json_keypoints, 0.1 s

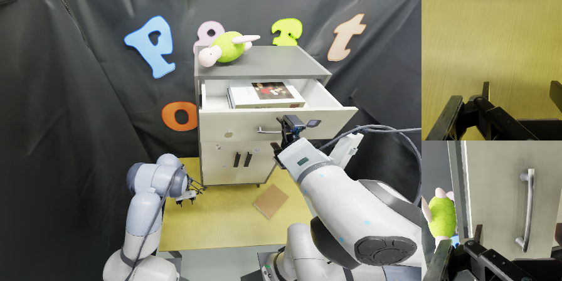R 298 -163 964, 96 1 -27, -27 0 -96, 88. L 405 205 136, -36 -7 -93, -20 98 0, 74. Camera -55 67 1309, 68 -4 -73, -6 -100 1
{"right": {"points": [182.5, -164.3, 996.0, 312.4, -162.5, 1016.0, 283.9, -162.7, 912.3]}, "left": {"points": [448.3, 213.7, 247.8, 395.0, 251.0, 136.5, 414.0, 158.6, 136.4]}}

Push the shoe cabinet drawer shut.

{"right": {"points": [193.6, -174.8, 969.3, 321.8, -174.4, 998.6, 300.7, -173.8, 893.0]}, "left": {"points": [448.4, 213.8, 247.9, 395.1, 250.7, 136.6, 414.1, 158.9, 136.5]}}
